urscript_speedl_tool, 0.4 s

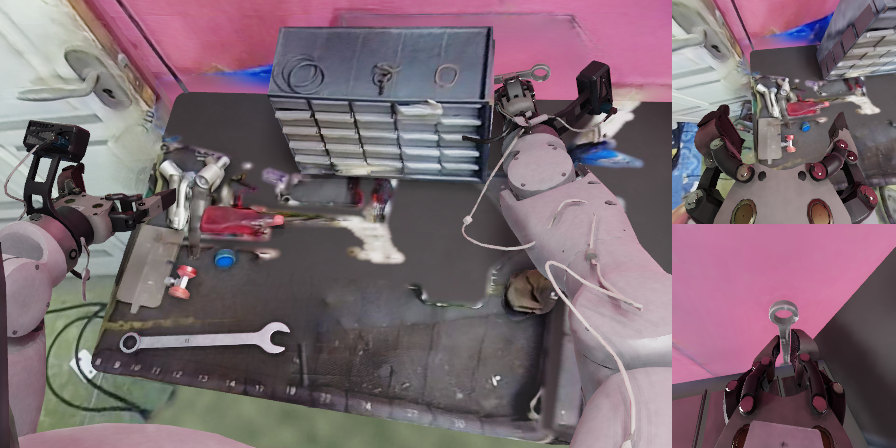R 123 801 592, -3 31 95, 22 93 -29, 13. L -394 668 392, 21 59 78, 97 -2 -24, 121. Camera 871, -16 89 42, 98 18 0

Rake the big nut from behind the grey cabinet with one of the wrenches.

speedl(in_tool([0.106, -0.029, -0.060, 0.09, 0.24, -0.54]), a=5) # right
rq_move(255) # right
speedl(in_tool([0.000, 0.000, 0.000, 0.00, 0.00, 0.00]), a=5) # left
rq_move(0) # left
